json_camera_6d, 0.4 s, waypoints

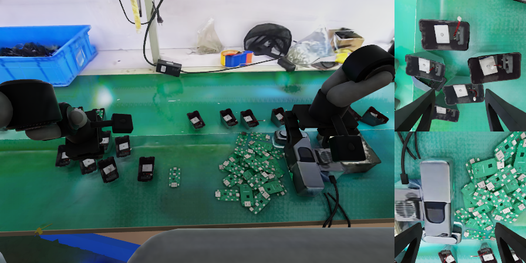R 254 28 449, 4 69 72, -100 1 5, 78. L -261 40 508, -7 44 89, 27 87 -41, 53. Base. Camera 505, -1 -69 -72
{"right": {"position": [0.254, 0.028, 0.449], "rotation": [-0.026, 0.722, -0.691, -0.999, 0.007, 0.046], "gripper": 0.078}, "left": {"position": [-0.261, 0.040, 0.508], "rotation": [0.960, -0.213, 0.179, 0.270, 0.871, -0.410], "gripper": 0.053}, "base": [0.000, 0.000, 0.000]}

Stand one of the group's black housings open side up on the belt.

{"right": {"position": [0.254, 0.028, 0.449], "rotation": [-0.028, 0.722, -0.691, -0.999, 0.008, 0.048], "gripper": 0.078}, "left": {"position": [-0.254, 0.065, 0.497], "rotation": [0.900, -0.314, 0.302, 0.412, 0.838, -0.358], "gripper": 0.086}, "base": [0.000, 0.000, -0.001]}
